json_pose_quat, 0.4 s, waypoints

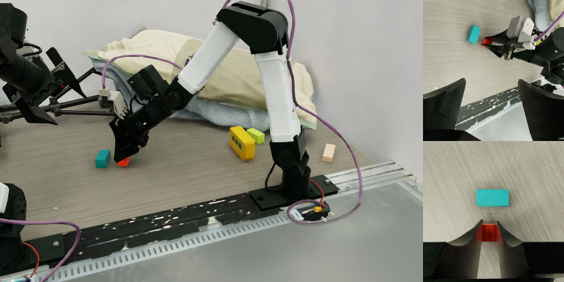R 276 48 31, 32 74 -60, 91 -40 -1, 24. L 207 155 210, 58 -48 -66, -1 -81 58, 87. Camera -699 160 580, 83 -31 -47, -35 -94 0
{"right": {"position": [0.276, 0.048, 0.031], "rotation": [0.249, -0.751, -0.486, -0.372], "gripper": 0.024}, "left": {"position": [0.207, 0.155, 0.210], "rotation": [0.292, 0.906, 0.088, 0.294], "gripper": 0.087}}

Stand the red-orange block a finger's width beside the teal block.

{"right": {"position": [0.281, 0.050, 0.034], "rotation": [0.246, -0.750, -0.485, -0.378], "gripper": 0.013}, "left": {"rotation": [0.292, 0.906, 0.089, 0.294]}}
